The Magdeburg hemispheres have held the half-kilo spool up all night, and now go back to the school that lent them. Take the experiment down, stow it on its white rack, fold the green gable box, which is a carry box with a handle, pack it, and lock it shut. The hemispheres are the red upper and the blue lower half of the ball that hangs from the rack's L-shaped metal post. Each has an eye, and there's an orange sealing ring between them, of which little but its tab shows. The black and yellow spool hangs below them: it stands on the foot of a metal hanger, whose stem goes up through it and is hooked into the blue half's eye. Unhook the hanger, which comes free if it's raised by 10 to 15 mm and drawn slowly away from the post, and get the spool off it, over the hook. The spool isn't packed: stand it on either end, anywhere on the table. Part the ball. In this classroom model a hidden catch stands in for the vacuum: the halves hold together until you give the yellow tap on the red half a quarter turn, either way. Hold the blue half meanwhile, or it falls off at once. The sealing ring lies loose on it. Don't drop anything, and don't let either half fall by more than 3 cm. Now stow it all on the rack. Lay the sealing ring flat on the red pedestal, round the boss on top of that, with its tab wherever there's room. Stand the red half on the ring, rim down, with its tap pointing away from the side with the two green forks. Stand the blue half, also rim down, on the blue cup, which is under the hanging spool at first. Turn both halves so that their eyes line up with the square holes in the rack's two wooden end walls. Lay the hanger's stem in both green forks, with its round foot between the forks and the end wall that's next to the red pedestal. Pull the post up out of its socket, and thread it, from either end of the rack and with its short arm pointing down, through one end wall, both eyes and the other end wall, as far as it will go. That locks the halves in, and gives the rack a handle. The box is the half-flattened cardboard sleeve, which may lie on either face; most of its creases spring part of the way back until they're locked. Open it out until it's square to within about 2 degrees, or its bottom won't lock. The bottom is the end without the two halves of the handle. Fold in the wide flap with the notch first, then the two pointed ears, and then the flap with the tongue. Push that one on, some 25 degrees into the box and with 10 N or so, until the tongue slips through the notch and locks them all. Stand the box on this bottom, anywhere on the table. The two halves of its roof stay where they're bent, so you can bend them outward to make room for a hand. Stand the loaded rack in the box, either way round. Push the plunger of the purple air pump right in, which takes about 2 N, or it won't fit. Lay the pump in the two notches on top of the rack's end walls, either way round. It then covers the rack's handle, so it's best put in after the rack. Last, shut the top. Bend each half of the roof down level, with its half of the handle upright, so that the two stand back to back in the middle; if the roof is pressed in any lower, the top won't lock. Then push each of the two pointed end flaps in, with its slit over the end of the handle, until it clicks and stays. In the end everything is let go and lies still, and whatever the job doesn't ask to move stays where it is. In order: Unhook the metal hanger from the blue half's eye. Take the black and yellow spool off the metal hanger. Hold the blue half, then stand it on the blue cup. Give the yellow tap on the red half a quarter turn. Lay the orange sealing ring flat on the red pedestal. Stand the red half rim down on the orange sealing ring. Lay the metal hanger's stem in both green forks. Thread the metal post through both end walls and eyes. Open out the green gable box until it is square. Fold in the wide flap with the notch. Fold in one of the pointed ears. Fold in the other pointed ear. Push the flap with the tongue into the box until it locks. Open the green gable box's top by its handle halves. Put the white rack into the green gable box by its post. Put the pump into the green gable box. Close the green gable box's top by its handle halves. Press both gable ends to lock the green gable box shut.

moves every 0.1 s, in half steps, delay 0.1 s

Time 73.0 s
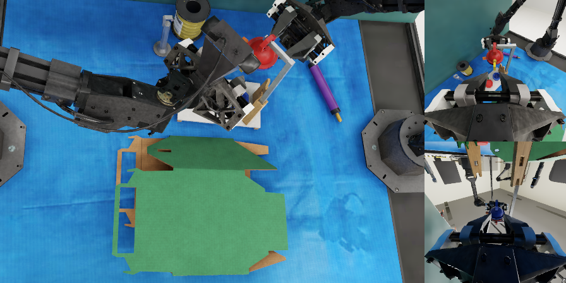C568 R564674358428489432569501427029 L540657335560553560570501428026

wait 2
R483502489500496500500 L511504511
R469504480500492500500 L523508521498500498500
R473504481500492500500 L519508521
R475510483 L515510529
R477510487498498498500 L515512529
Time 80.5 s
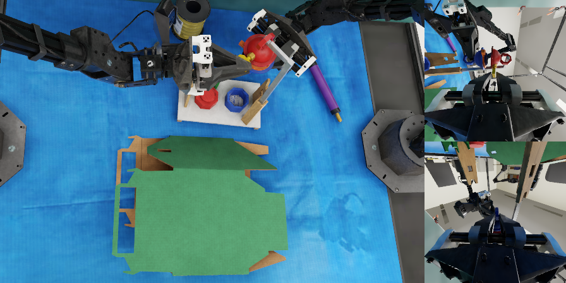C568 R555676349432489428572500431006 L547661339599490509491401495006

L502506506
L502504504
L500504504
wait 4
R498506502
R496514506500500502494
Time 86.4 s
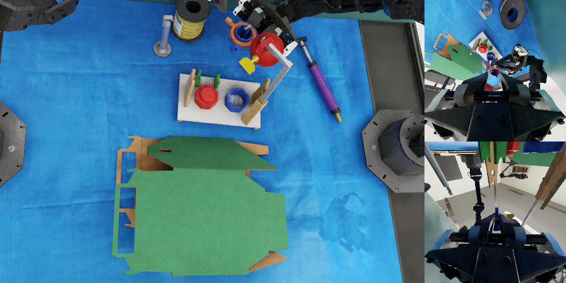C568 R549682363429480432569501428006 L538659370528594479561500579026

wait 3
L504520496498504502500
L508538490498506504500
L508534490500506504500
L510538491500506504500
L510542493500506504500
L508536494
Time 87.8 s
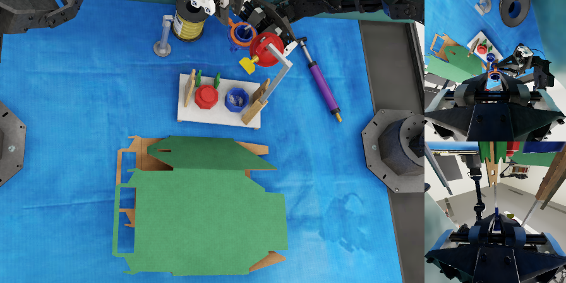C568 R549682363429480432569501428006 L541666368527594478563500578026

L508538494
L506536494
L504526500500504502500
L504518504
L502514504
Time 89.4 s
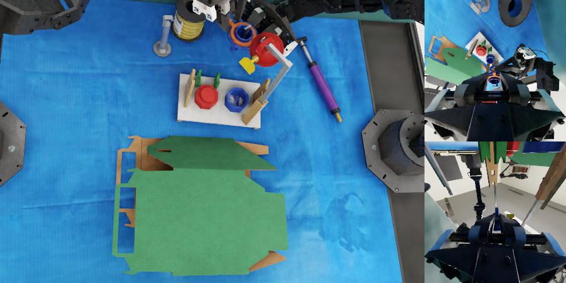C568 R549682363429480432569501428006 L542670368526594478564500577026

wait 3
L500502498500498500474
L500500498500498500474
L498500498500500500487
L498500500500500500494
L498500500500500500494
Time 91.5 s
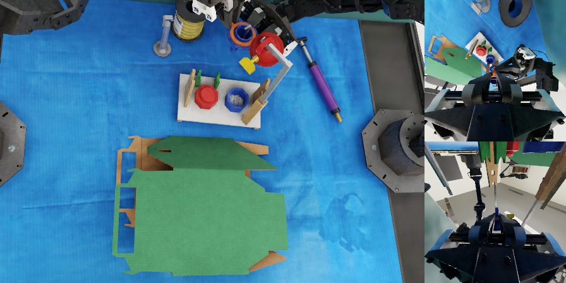C568 R549681363429480433569501427006 L542669368526594479563500577007

L506470502
L506470502
L506474502
L506474502
L506476502
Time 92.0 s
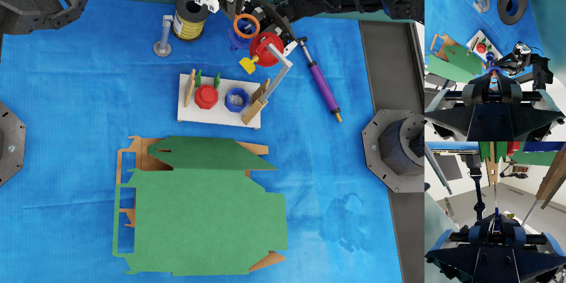C568 R549681363429480433569501428006 L541662368527594480563498577007

L506478502
L506476502
R502502500 L506480500
R504504496498500498494 L506482498
R523510515498516496494 L504494500
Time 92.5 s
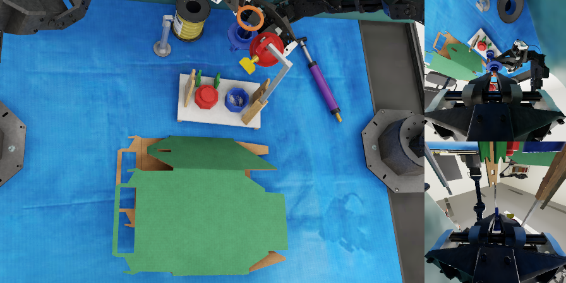C568 R549681363429480432569501428006 L541656368527594480563498577007

R542516536498534496494 L504504500498502502494
R556514551502544498494 L504508500
R559510557504548502494 L504510500
R562496533520540507494 L504554494498530504494
R564484511535534512494 L500596490500558508494
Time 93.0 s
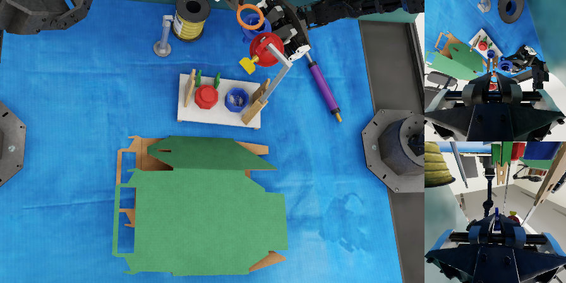C568 R559683371414481453547506412006 L541657367525594478568499574007

R563474491553528519494 L499624488498574510494
R563468481565524521494 L499626486498578508494
R559470477571520522494 L499626486494578506494
R557472477575518520494 L499624486492576502494
R551480480577516520494 L497616478492564502494
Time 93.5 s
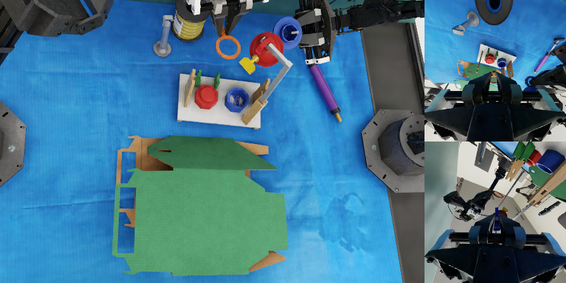C568 R572675368409487461525558423006 L539682366506594467597502523007

R549484482579514520494 L497606474494552500494
R543488488579514520494 L500590466496534500494
R538492492579512520494 L502580460496520500494
R532498494581510518494 L504568458498510500494
R530500497581508518494 L508560456
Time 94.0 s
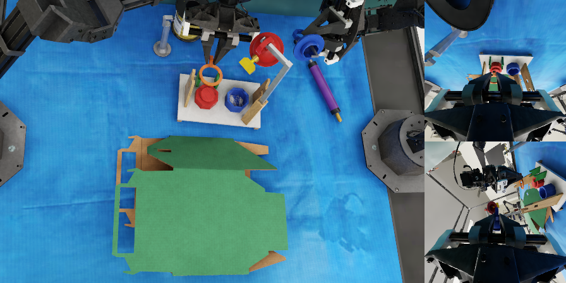C568 R580670366407495465504597475006 L538701360497593464600503499007

R522504503581506518494 L509532472500502496494
R518506507581504518494 L508510490
R511510513581500516494 L508496500
R509512518583498516494 L506492500
R503516524583494516494 L506492500
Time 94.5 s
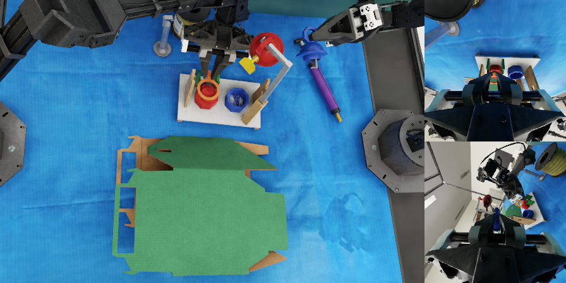C568 R584670366406503465488590542006 L538706357497593464600503499007

R497520524579492516494 L506494500
R491528524577488516494 L506492500
R487532525575486518494 L506492498
R481538529575482518494 L506494500
R477542529573480518494 L504494500
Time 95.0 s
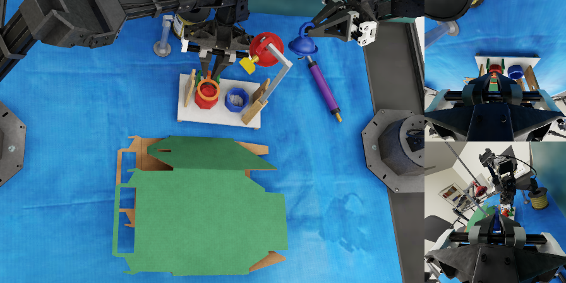C568 R582673372408513463471543586006 L539706356497593464600502498007

R471550529571478518494 L504494500
R468554530571476518494 L502496502
R481542517542484510494 L502496502
R494528506512494501494
R498518502
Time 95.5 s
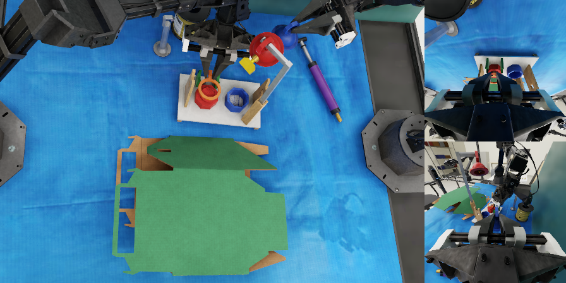C568 R578680376412520458457499590006 L539705357498593464600501498007

R498514500
R500514502
R498512500
R498512500
R498510500
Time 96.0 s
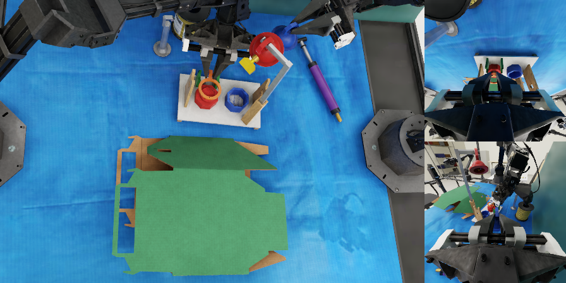C568 R578681376412521458457500590006 L539705357498593464600501498007

R500506500
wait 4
L498508494
L495516488
L494522490
L494526494498500504494
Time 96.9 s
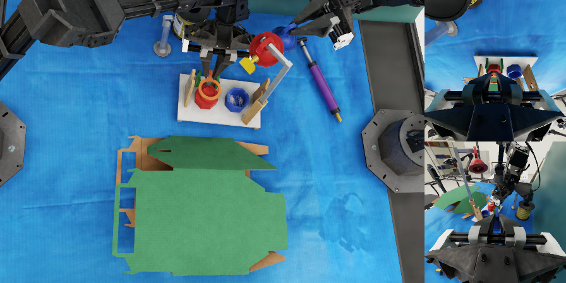C568 R578682376412521458457501590006 L539706356499594465600500499007

L494524494
L494530494
L494532494
L492536492
L494532494498500504494
L498526496
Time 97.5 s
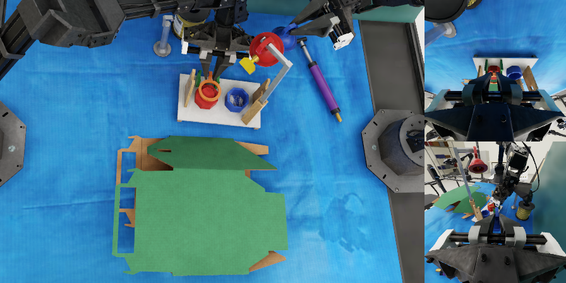C568 R578682376412521458457501590006 L540707357501594465600499499007

L496524494
L494524494
L496524496
L496524494
L496524494
L496516496
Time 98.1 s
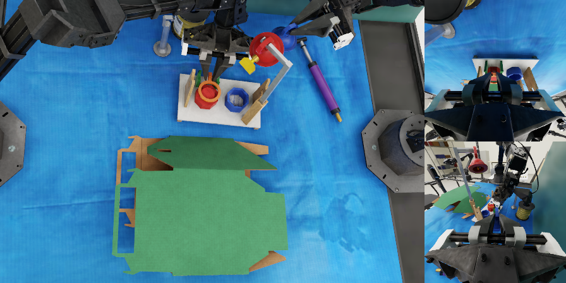C568 R578682376412521458457501590006 L539709356500593464600500499007

L498510496
L498506496
L498504498
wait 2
L500502498500500500514
L498502500500500500506
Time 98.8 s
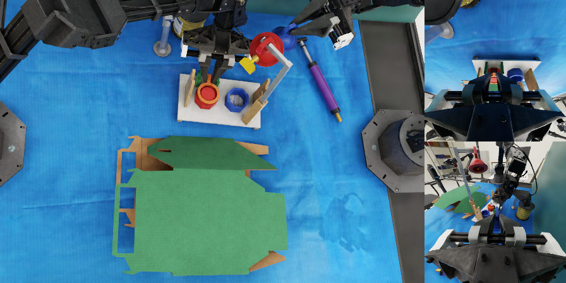C568 R578682376412521458457501590006 L539710356499593464600501499009

hold
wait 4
L500498502
L502498502
L506478510502500496500
L509460520504498494500
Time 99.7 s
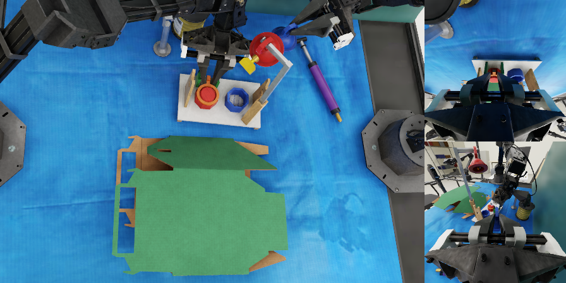C568 R578682376412521458457501590006 L539710356499593464600501499012

L504442536502498496505
L500430548500498500505
L458422540509496512508
L421424524517492525506
L384406494539492528500
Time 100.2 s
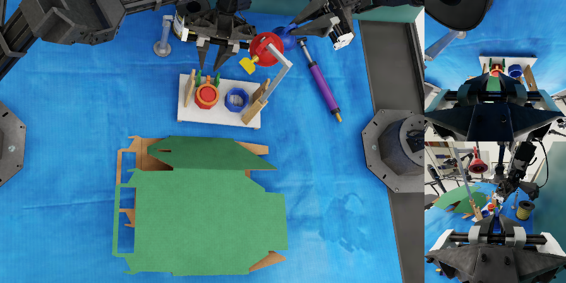C568 R578682376412521458457501590006 L533699360491594467600509499021

L363392473557492529500
L368394459569500521500
L380404454573508514500
L394418461576516504500
L405424469576520498500
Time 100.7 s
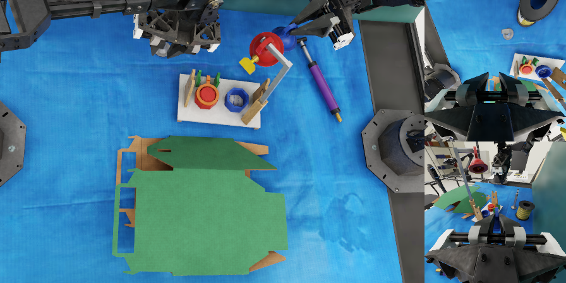C568 R578682376412521458457501590006 L505678352476596514597523506022

L427430474575526490500
L441434475573532484500
L463442476571540477500
L479444479567544473500
L499450480563546471500
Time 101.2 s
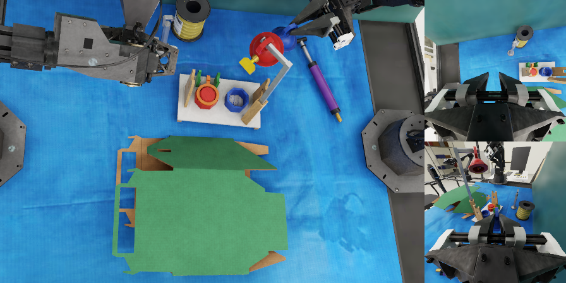C568 R578682376412521458457501590006 L492664345500576565599509490022

L513452481560546469500
L533458480556546469500
L547462480552546470500
L567470479549544474500
L579472480547540476500
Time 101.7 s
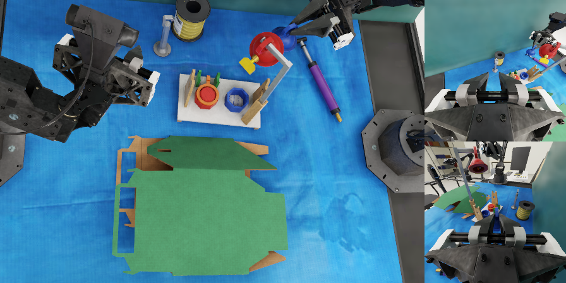C568 R578682376412521458457501590006 L498655340540541582591494458022

L601474483543536480500
L617470486539532480500
L633480491535530484500
L644486495533528486500
L658500500529530489500
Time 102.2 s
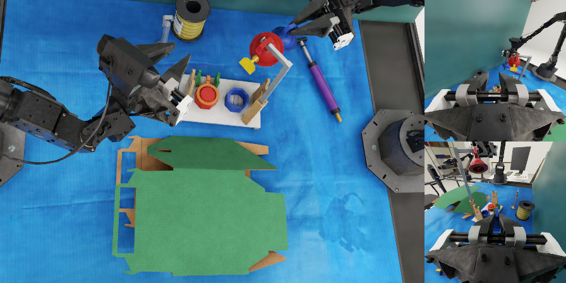C568 R578682376412521458457501590006 L522651337564511576576495436022

L668514500526530491500
L612514502518520495500
L552510501510510498500
L518504501
L512500503
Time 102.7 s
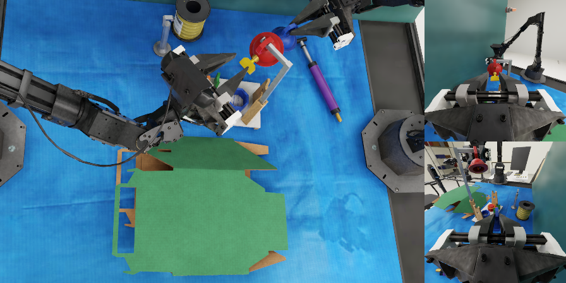C568 R578682376412521458457501590006 L541653337575502566566501425022

L510500504
L510500504
L510500504
L510500504
L506500506
L504500506
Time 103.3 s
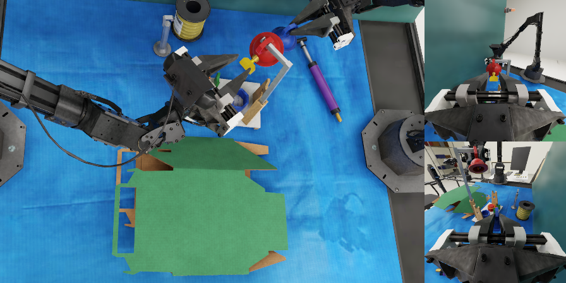C568 R578682376412521458457501590006 L542653337575501566566501425022

L502496504
hold
hold
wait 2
L513496513502498496500
L525494525502498494500
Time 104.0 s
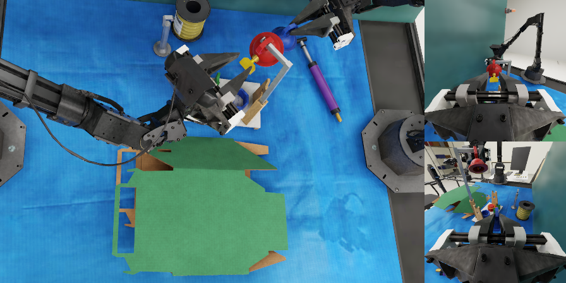C568 R578682376412521458457501590006 L543653337575500567567500425022

L521494525
L519496523
L521498517502502498500
L521500517
L517500515
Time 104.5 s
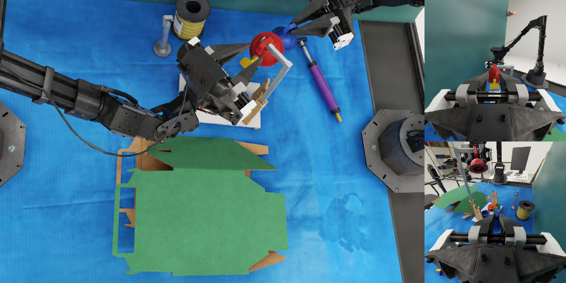C568 R578682376412521458457501590006 L548652343574497567567500426022

L515500511
L513498511
L511500511
L510500506
L504504500
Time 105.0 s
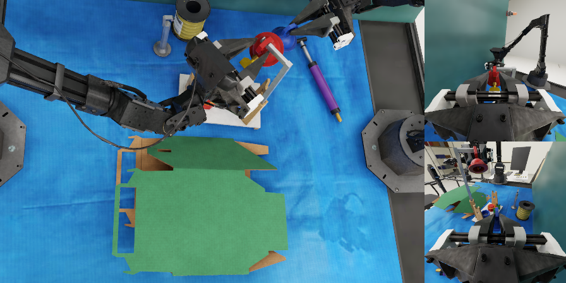C568 R578682376412521458457501590006 L551653345574497567567500426022

L500504496500502502500
L498504496
L498502496
L498502496
L498500496
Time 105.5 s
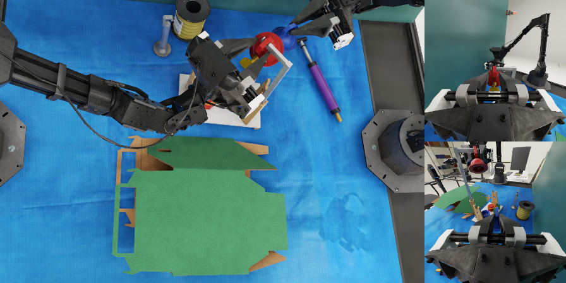C568 R578682376412521458457501590006 L551653345574498567567500426022

L498502496
L498502496
L498502498
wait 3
L498496500
hold
L498496500
L500496500500500500478
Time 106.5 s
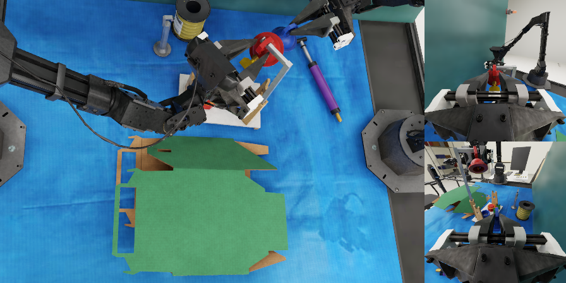C568 R578682376412521458457501590006 L551654345575498567567500425022

L500498500500500500478
L500500500500500500490
L500500500500500500494
L500500500500500500494
L500500500500500500494
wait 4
L502490500500500498494
L502480500
L502480502
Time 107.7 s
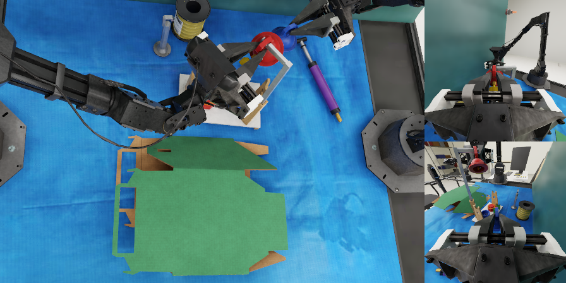C568 R578682376412521458457501590006 L551653345575498567567501425007

L502476502
L504488500
L502496500
L502496500
hold
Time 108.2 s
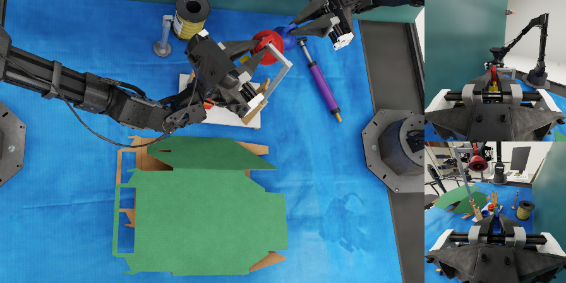C568 R578682376412521458457501590006 L550652345575498566566501425007

hold
hold
hold
L494504508500500502494
L487508515
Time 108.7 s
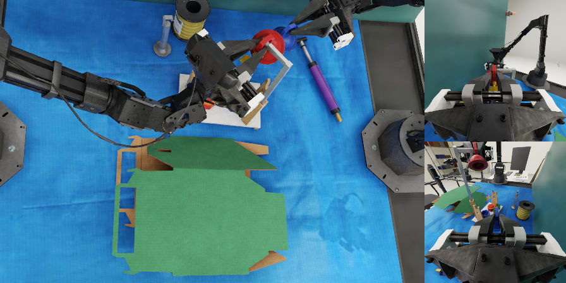C568 R578682376412521458457501590006 L550651345575498566566500425007

L481508521
L479504523
L479502521
L481500519
L485502515
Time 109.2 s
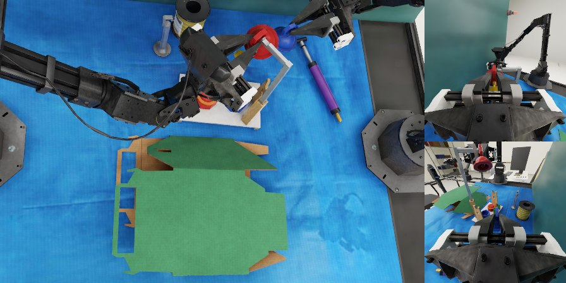C568 R578682376412520458457501590006 L547652348575498566566501425007

L485500515
L485500515
L485500513
L492498510
L498494502
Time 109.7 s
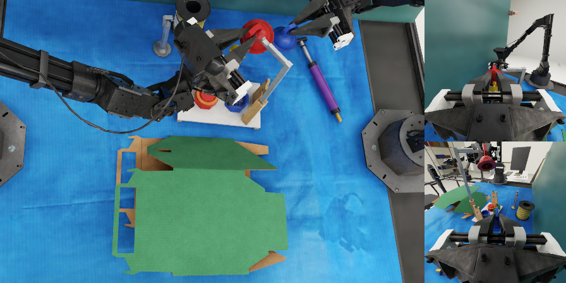C568 R578682376412520458457501590006 L546652350575498566566501425007

hold
L500496502
L500496502
L500496502
L500494502
L500494500
L500496500
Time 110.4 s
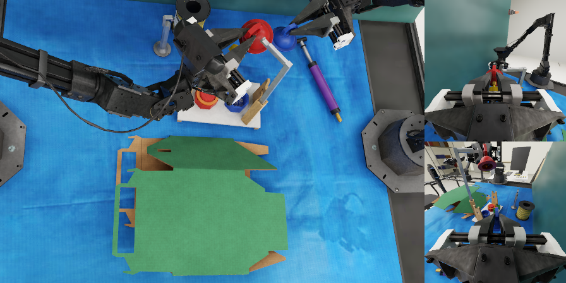C568 R578682376412520458457501590006 L545652350575499566566501425007

L500494502
L500496500
hold
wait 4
L486522495500498500494
L470542491498496502494
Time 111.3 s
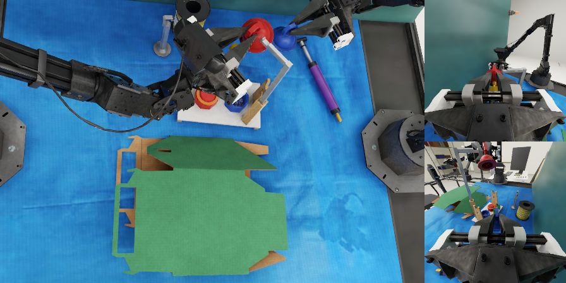C568 R578682376412520458457501590006 L545652351574498567567501426007

L475538483496484502494
L489524471492476502494
L498526464488468505494
L502530464484460509494
L500534466477456515494
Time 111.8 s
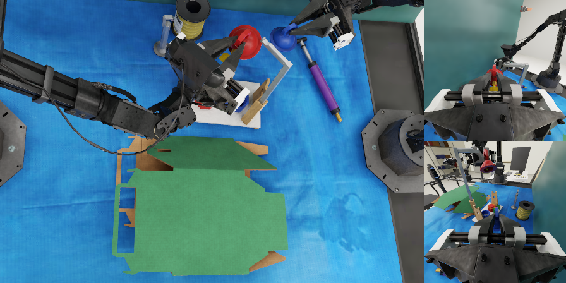C568 R578682376412520458457501590006 L541656346559504581581498441007

L498536464473454517494
L498540464463456520494
L496544464455458522494
L493552474455460520494
L493558480457462520494
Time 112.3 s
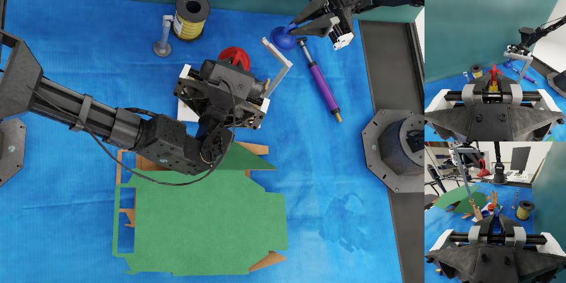C568 R578682376412520458457501590006 L540662340527534590596499472007

L495568484467468516494
L495576486475472515494
L492594496485478511494
L488606503496482510494
L496600510500484504494
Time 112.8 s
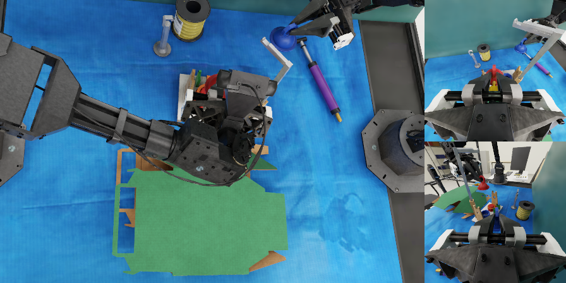C568 R578682376412520458457501590006 L539678336506551586600504491007

L499592512500486502494
L495580524500488504494
L490570536502492504494
L492552548502494504494
L493542554
